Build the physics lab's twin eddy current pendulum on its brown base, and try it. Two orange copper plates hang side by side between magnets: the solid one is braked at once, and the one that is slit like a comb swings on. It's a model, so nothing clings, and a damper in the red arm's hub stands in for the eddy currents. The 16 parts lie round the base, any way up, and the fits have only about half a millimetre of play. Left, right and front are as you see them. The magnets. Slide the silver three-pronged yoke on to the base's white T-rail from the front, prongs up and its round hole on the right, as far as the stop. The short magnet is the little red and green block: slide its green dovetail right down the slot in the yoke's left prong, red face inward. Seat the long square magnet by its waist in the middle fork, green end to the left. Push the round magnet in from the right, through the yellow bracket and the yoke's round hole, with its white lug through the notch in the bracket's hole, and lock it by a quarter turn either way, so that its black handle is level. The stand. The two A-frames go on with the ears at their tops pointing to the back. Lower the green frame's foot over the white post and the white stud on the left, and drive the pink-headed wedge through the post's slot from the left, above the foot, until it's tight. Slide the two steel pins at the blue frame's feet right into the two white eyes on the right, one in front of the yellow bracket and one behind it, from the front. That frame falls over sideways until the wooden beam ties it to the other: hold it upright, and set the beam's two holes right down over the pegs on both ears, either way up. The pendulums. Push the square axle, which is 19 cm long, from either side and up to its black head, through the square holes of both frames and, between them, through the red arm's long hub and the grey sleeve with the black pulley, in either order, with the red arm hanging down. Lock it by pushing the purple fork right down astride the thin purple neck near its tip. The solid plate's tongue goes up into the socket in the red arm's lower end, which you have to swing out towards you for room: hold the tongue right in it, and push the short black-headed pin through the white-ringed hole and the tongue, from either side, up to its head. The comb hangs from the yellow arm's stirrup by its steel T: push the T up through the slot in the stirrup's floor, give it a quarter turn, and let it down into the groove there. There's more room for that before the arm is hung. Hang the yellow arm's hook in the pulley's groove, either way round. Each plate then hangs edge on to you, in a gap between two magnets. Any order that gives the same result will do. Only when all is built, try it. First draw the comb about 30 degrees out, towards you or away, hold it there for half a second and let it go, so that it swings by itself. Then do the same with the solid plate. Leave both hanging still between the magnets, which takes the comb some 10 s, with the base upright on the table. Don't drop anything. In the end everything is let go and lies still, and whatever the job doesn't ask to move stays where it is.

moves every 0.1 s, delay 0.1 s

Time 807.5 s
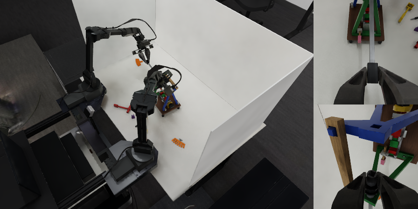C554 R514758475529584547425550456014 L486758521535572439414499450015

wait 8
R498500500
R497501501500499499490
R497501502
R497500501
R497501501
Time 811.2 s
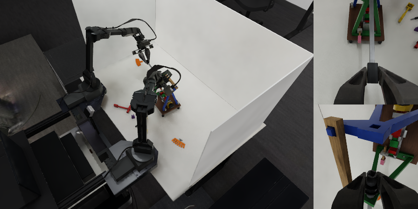C554 R513759476529584546426551456014 L486758521535572439414499450015

R498499501
R498499501
R498499501
hold
R498499501
R498499501
R498499501
R498499501
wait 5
R499499502
R499498502501500501490
R499498502
R499499502
R500498502
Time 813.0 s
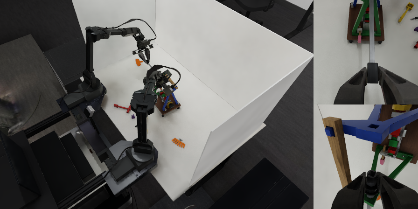C554 R513759476529584546425550456014 L486758521535572439414499449015

R500498502
R500498502
R500498502
R500498502
R500498502
R500498502
R500498502
R500498502
R500498502
R500498502
R500498502
R500498502
R500498502 L500500499500499500490
R500498502 L500500499501499501490
R500498502 L501500498
R500498502 L501500497
R500498502 L502500495
R500498502 L503499495
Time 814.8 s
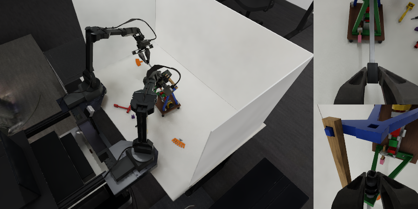C554 R513759476529584546425550456014 L486758521535572440414499449015

R500498502 L503500495
R500498502 L503499495
R500498502 L503499495
R500498502 L503499495
R500498502 L503499495
R500498502 L503500495
R500498502 L502499495
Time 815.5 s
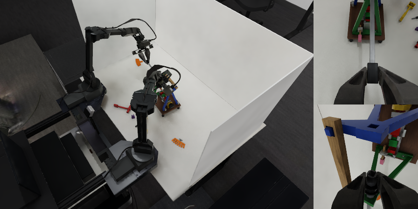C554 R513759476529584546425550456014 L486758521535573441414499448015

R500498502 L502499496
R500498502 L502499495
R500498502 L502499496
R500498502 L502499496
R500498502 L502499496
R500498502 L502499496
R500498502 L502500496
R500498502 L502500496
R500498502 L501500498
R500498502 L500501500
R500498502 L501500500501500500490
R500498502 L502499500
R500498502 L501498500
R500498502 L501497499500500501490
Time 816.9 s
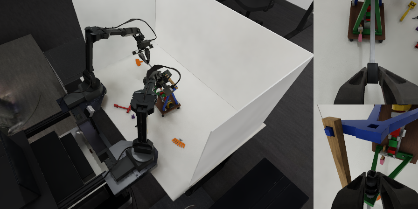C554 R513759476529584546425550456014 L486758521535573441415499448015

R500498502 L500498498
R500498502 L500499498500499499490
R500498502 L501499498
R500498502 L501500498500501498490
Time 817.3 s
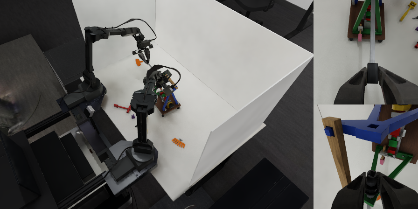C554 R513759476529584546425550456014 L485758521535574442415498447015

R500498502 L502501499
R500498502 L503501499499502500490
R500498502 L503500499
R500498502 L504499499
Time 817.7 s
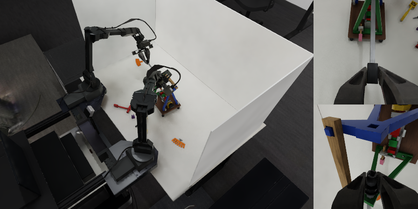C554 R513759476529584546425550456014 L486758521535574442415499447015

R500498502 L503499498500501499490
R500498502 L502499498
R500498502 L501500496499500499490
R500498502 L500500496
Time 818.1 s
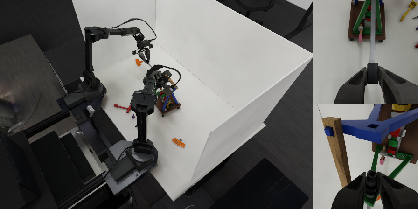C554 R513759476529584546425550456014 L486758521535574442415499447015

R500498502 L501500496
R500498502 L503500497
R500498502 L503500497
R500498502 L503499497
R500498502 L503499497
R500498502 L503499497
R500498502 L503500497
R500498502 L503499497
R500498502 L503499497
R500498502 L503499497
R500498502 L503499497
R500498502 L503499497
R500498502 L503499497
R500498502 L503499497
R500498502 L503499497
R500498502 L501500500
R500498502 L500500502500500500490
R500498502 L500500502
R500498502
R500498502
R500498502
R500498502
R500498502
R500498502
R500498502
R500498502
R500498502
R500498502
R500498502
R500498502
R500498503
R500498503501498500490
R500498503
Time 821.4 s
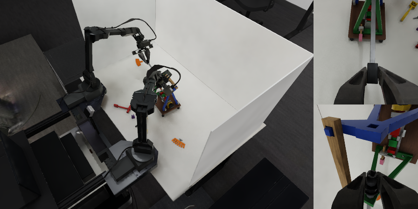C554 R513759476529584546425550456014 L486758521535574443415499447015

R499498504
R499499503
R499498503
R499498503
R499498503
R499498503
R499498503
R499498503
R499498503
R499498503
R499498503
R499498503
R499498503
R499498503
R500499503502500499490
R500499503502500497490
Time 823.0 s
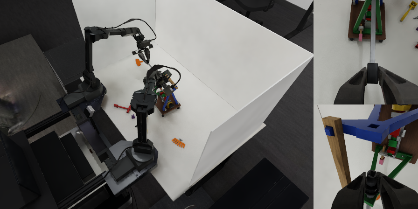C554 R513759476529584546426550455014 L486758521535574443415499447015

R500500502502499497490
hold
hold
R499499502
